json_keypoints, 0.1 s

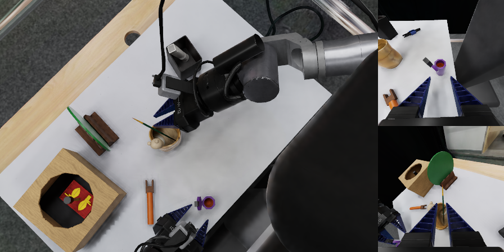R 338 -6 124, 42 71 -56, 67 -66 -34, 24. L 117 93 44, 0 -84 -54, -100 0 0, 53. Camera 176 60 995, 11 -12 -99, -74 -68 0
{"right": {"points": [287.5, -91.3, 191.4, 323.1, 8.9, 131.7, 352.8, -20.2, 116.9]}, "left": {"points": [117.5, 193.9, 109.6, 80.3, 93.4, 44.3, 153.6, 93.1, 44.2]}}

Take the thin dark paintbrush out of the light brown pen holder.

{"right": {"points": [286.4, -90.7, 190.3, 321.6, 9.5, 130.2, 351.2, -19.5, 115.4]}, "left": {"points": [117.6, 194.0, 109.5, 79.8, 93.5, 44.3, 154.2, 93.0, 44.2]}}
